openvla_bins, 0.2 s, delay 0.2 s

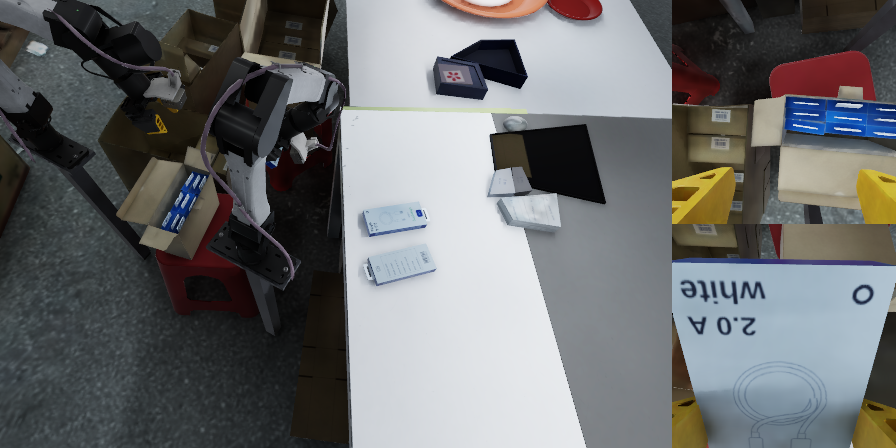R -184 -203 954, -75 20 62, -16 87 -48, 66. L -395 -247 922, 33 50 80, -19 87 -46, 61. Camera 865, 7 -48 -87

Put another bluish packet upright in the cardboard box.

128 128 128 129 129 129 166 156 127 123 125 138 121 177
